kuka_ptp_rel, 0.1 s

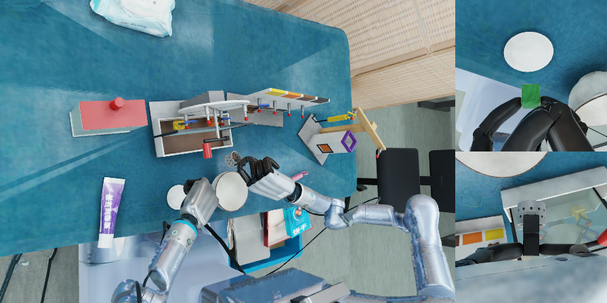R joints 47 -93 6 -86 -109 57 -67, 354 0 149, 62 21 -76, -4 97 24, 17, tips -6 99 109, -24 113 138, -25 80 84, -39 82 69, -57 80 61. L joints -37 -72 6 -111 83 50 46, 250 130 76, -32 -32 -89, 58 -81 8, 17, tips 24 95 110, 55 110 137, 46 80 85, 53 84 62, 67 80 48. Camera 347 493 797, 4 -56 -83, -4 -83 55

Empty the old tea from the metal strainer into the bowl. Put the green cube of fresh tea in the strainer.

R: PTP_REL {A1 -0.18, A2 0.97, A3 -0.40, A4 -0.94, A5 0.25, A6 0.77, A7 4.14}
R: GRIP(0.0)
L: PTP_REL {A1 -1.61, A2 0.83, A3 0.46, A4 0.28, A5 1.88, A6 -0.97, A7 -0.18}
L: GRIP(0.0)
